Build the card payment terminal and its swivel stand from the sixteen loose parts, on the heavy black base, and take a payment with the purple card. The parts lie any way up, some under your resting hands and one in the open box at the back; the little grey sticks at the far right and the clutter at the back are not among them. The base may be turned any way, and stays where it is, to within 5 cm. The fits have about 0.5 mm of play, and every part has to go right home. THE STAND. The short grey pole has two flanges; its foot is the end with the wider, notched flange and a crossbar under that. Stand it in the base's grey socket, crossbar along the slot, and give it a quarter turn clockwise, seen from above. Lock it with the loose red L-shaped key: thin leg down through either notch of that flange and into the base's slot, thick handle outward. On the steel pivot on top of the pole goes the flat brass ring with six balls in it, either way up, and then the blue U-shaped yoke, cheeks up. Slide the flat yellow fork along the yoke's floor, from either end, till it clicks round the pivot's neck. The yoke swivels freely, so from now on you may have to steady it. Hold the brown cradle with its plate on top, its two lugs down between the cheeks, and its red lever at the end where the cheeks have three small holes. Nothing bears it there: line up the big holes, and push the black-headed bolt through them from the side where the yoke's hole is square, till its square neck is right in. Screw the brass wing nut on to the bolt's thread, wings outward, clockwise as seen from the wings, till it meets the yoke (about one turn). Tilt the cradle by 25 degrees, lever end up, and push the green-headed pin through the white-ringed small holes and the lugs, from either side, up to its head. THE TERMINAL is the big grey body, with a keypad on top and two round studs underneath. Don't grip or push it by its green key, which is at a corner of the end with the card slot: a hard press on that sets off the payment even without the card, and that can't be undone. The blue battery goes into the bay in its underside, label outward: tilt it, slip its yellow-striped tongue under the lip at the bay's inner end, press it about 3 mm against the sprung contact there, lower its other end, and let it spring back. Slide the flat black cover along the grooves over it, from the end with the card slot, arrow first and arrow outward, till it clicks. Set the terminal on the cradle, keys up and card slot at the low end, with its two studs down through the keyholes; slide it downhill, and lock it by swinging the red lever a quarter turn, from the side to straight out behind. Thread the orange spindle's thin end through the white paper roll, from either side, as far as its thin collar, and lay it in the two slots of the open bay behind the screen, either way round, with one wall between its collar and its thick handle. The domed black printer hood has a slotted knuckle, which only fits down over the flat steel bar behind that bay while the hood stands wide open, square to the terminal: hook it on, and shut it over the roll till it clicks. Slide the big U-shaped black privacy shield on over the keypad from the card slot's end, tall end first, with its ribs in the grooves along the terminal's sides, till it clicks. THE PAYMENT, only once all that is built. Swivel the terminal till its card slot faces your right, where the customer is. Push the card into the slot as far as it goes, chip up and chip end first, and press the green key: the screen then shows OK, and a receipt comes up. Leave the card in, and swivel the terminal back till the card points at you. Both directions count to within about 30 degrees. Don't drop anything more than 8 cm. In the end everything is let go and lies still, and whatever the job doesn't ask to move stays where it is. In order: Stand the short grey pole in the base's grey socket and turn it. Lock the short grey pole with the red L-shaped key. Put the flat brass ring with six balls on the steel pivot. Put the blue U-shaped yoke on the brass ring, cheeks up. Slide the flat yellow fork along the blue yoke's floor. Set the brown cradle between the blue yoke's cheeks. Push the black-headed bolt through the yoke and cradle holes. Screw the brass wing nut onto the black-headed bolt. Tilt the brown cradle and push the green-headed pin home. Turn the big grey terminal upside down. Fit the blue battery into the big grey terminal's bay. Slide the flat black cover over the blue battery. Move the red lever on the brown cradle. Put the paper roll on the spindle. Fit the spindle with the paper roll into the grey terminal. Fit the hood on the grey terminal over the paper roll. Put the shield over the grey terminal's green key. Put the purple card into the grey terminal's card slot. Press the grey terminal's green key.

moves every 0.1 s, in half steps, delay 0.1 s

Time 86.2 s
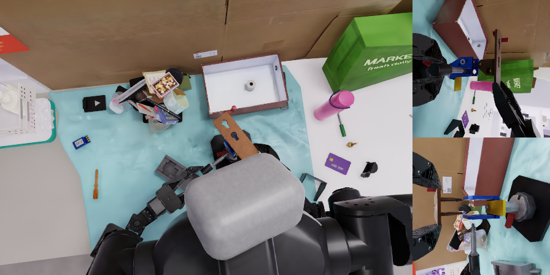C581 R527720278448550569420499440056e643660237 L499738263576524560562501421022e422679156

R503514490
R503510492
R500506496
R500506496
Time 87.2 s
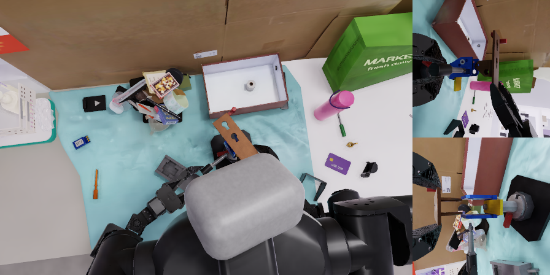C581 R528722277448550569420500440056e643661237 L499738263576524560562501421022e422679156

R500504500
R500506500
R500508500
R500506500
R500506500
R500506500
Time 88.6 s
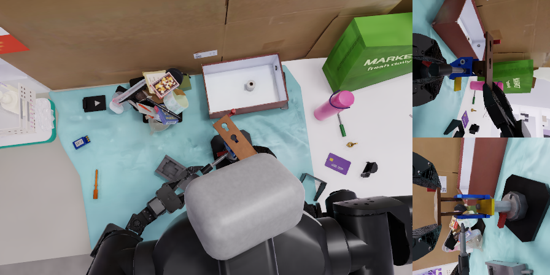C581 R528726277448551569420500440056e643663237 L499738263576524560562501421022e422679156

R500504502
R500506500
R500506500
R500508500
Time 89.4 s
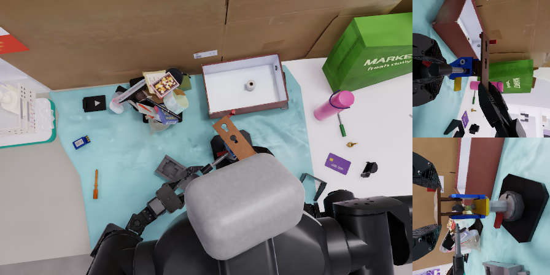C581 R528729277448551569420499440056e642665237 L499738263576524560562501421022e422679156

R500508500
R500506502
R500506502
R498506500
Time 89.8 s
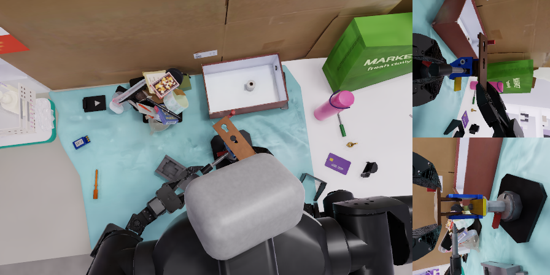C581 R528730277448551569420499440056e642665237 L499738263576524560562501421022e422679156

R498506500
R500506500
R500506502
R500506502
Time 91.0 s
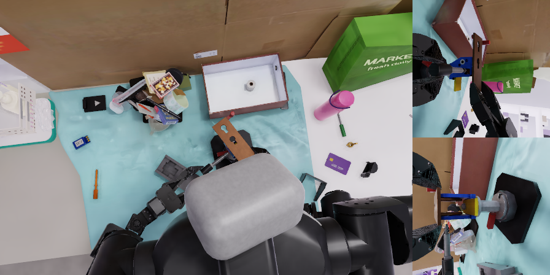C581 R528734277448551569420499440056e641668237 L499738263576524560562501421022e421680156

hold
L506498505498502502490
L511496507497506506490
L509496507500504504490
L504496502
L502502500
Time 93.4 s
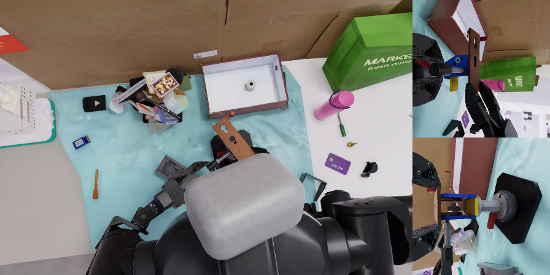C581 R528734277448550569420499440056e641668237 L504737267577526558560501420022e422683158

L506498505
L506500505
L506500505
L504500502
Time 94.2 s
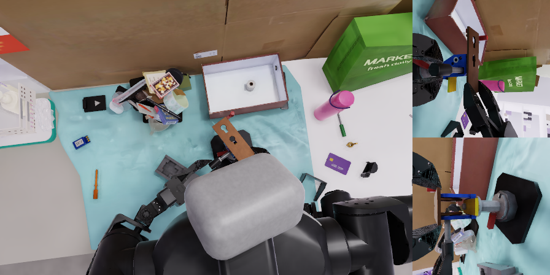C581 R528734277448550569420499440056e641668237 L506737268577527558560501420022e423685159

L506498505
L506500505
L506498505
L504498504
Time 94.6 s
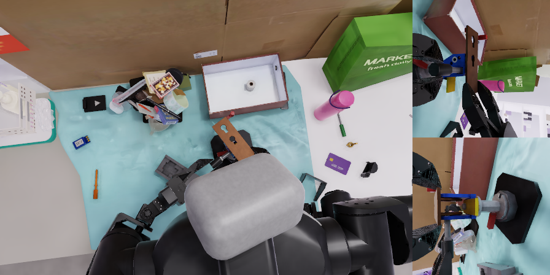C581 R528734277448550569420499440056e641668237 L507737269577526558560501420022e424686159

L506498505
L507500505
L507498505
L504500504
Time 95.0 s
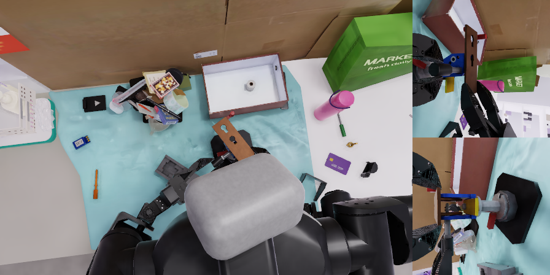C581 R528734277448550569420499440056e641668237 L508737270577526558560501420022e424687160

L504500504
L506500505
L507500505
L506498505
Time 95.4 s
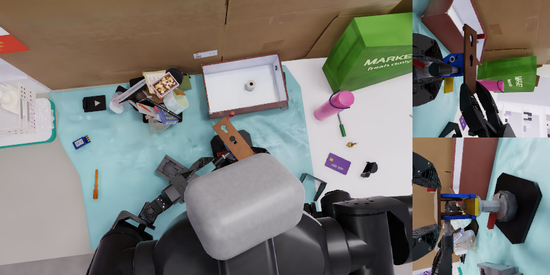C581 R528734277448550569420499440056e641668237 L509737270577526558560501420022e425688160

L504498504
L506498505
L507500505
L506498505
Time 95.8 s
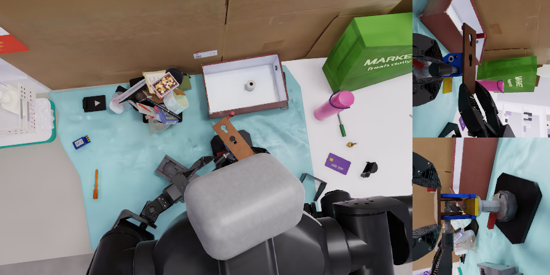C581 R528734277448550569420499440056e641668237 L510737271577527558560501420022e425688161

L504500504
L506500505
L506500505
L504500504
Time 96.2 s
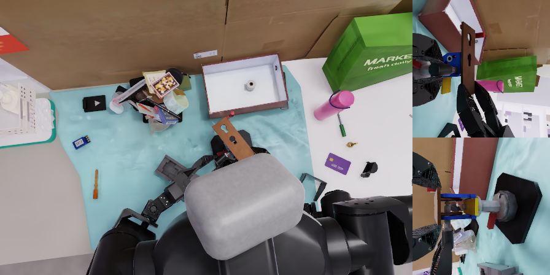C581 R528734277448550569420499440056e641668237 L511737272577526558560501420022e426689161

L504500504
L506500505
L507500505
L506500505
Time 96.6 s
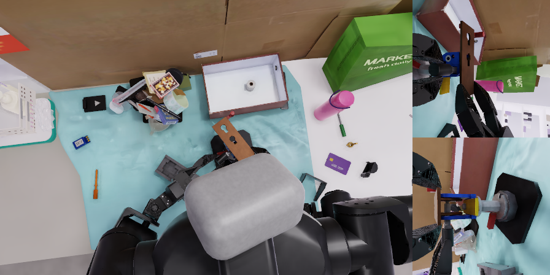C581 R528734277448550569420499440056e641668237 L512737272577526558560501420022e427690162

L504500504
L506500505
L506500505
L504498504
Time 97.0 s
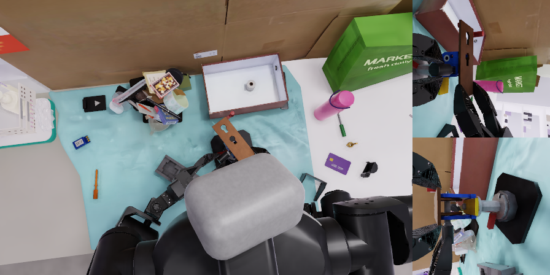C581 R528734277448550569420499440056e641668237 L513737273577526558560501420022e427691162

L504500504
L506500505
L507500505
L506500505
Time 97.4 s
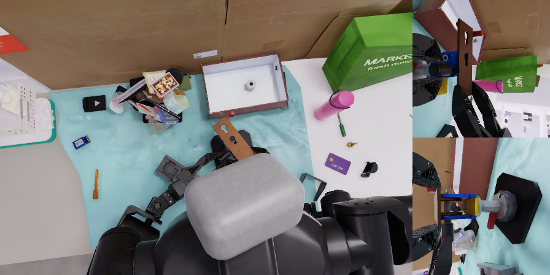C581 R528734277448550569420499440056e641668237 L514737274577526558560501420022e428692163

L504500504
L506500505
L506500505
L504500502
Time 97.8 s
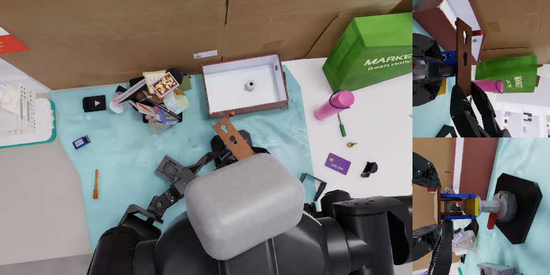C581 R528734277448550569420500440056e641668237 L515737275577526558560501420022e428693163

L500500500
hold
L498500498
L498500498
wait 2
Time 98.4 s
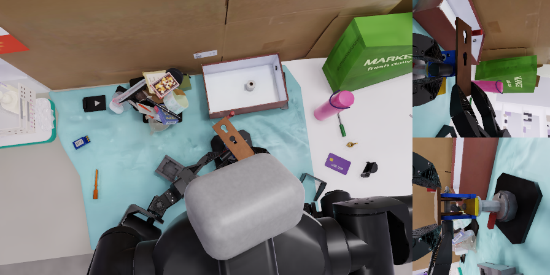C581 R527734277448550569420499440056e641668237 L515737274577526558560501420022e429693163

hold
L502498500
L504500502
L504500504
L506500505
L507500505
L507500505
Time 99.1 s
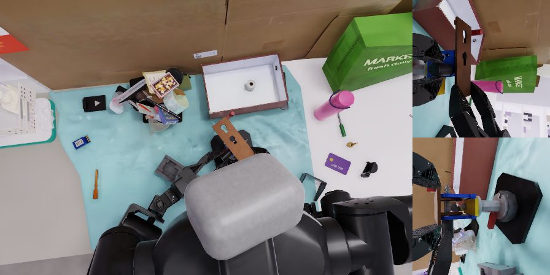C581 R528734277448550569420499440056e641668237 L515737275577526558560501420022e429693163

L506500505
L500500500
hold
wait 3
R500500498500498500514
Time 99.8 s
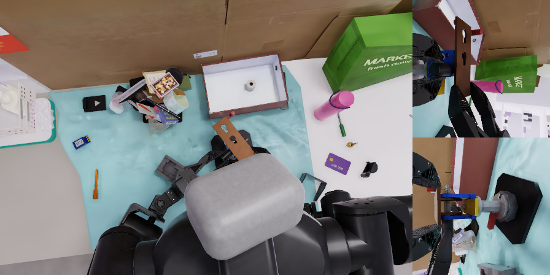C581 R528734277448550569420500440056e641668237 L516737275577526558560501420022e429693163

R500500498500498500513
R500500500500500500511
R504500502500502500505
hold
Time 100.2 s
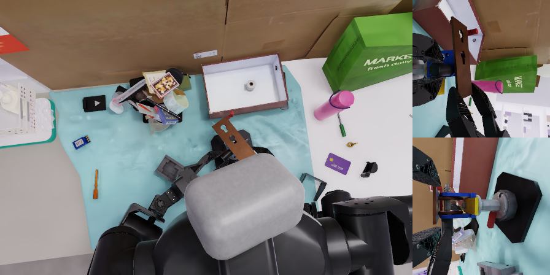C581 R527734277447550568421499439067e641667237 L516737275577526558560501420022e429693163

hold
hold
R519484476
R538466452
R574484454496496481500
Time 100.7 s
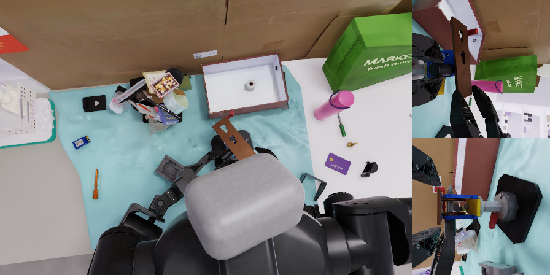C581 R530731275447549569420500439067e642662236 L516737275577526558560501420022e429693163

R604506474494492463500
R616524503491492453500
R617536519490496449500
R615536535489502452484
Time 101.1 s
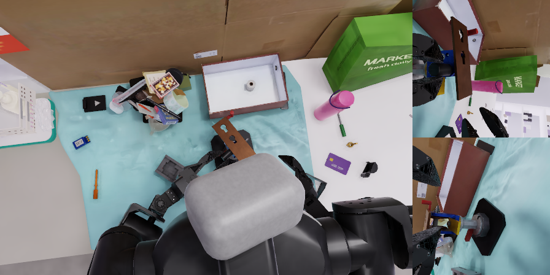C581 R551734270460566563425516435067e646641234 L516737275577526558560501420022e429694164

R613534537485506456484
R614534541480512460487e494464513 L498500504500512500490
R612532545480518463495e496484520 L495500509500526500490
R616536543477524469500 L490500513502530502490
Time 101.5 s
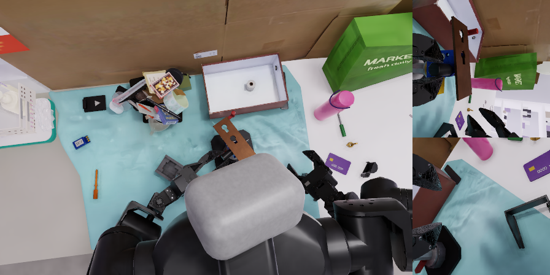C581 R575743275487584553428529437053e645631235 L516737275581526553555500417022e427695166

R614538543474530477500 L490500515502530502490
R616536545474534485500 L492500515502530502490
R617536548473538491500 L492500515502530502490
R620536546474542499500 L494500515500530500490
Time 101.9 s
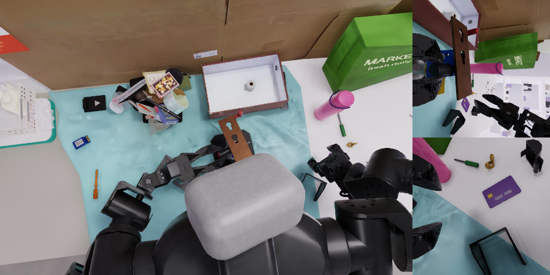C581 R598752279510594532420527447052e645631237 L514737278590526535536501407022e421700178

R616538545475544505500 L494502515500530500490
R618538540474544513500 L496500518502530500490
R612536539478542520500e498516516 L498500516502530500490
R603530536482538518500e498522516 L498500516502530502490
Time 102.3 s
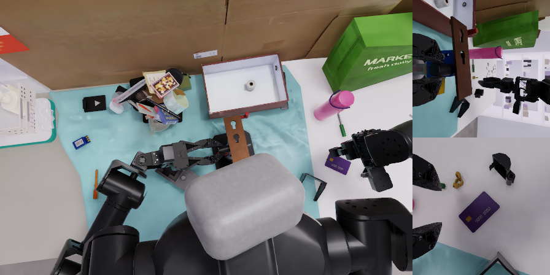C581 R620761286508599509406511469052e645634238 L514737280596526514514501401022e418704192

R588528524484532518500 L498500516500530502490
R549516516493518511500 L499500512500518500490
R523504511500508500500 L501500508e509508513
hold
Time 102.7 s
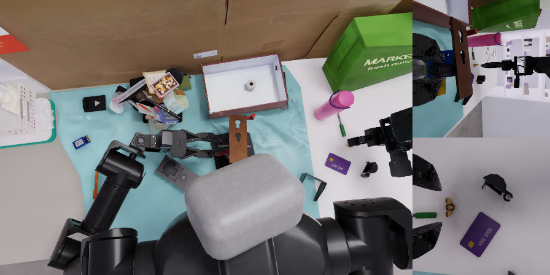C581 R634765289500600499401500486052e645638241 L513737282596526499498501400022e418706204

hold
hold
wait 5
R500514500
R500528498500498500500
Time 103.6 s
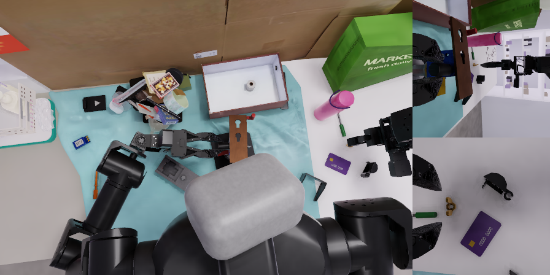C581 R633765290500600500401500486052e645639241 L513737282596526499498501400022e419707204

R500536496
R501536492
R501536492
R501536492500498502500
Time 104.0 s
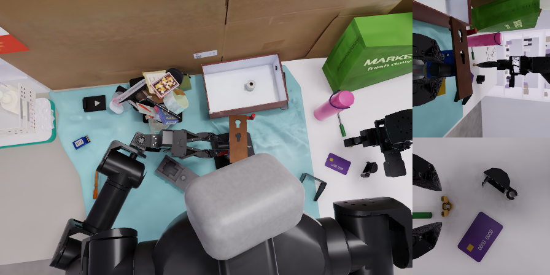C581 R633772290500600500401500485052e645643242 L513737282596526499498501400022e419707204

R499522494500498502460
R501508492498498500460
R502502496498500498460
R502502496498500500463
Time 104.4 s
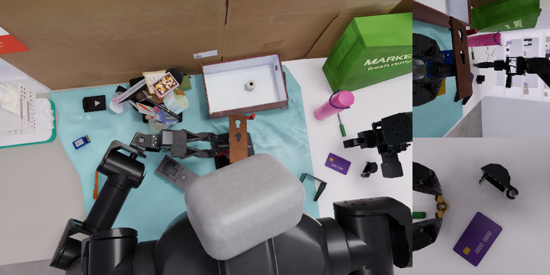C581 R633775289499600500401499484037e645646242 L513737282596526499498501400022e419707204

R502502498500500500463
R502502496500500500463
R500502496
R499502494
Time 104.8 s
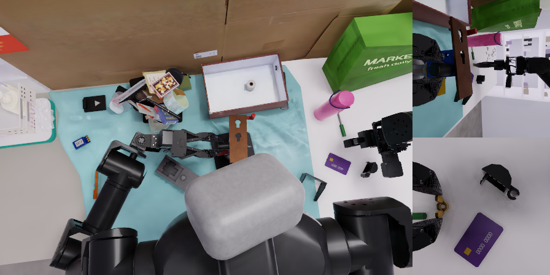C581 R634775290499600501401499485037e645645242 L513737282596526499498501400022e419707204

R501502494
R499502494
R499502494
R498502496
R498502496
R498502496
R496468496500498502490
R493436495502496502490
R462432502514486516490
R425448502525476529490
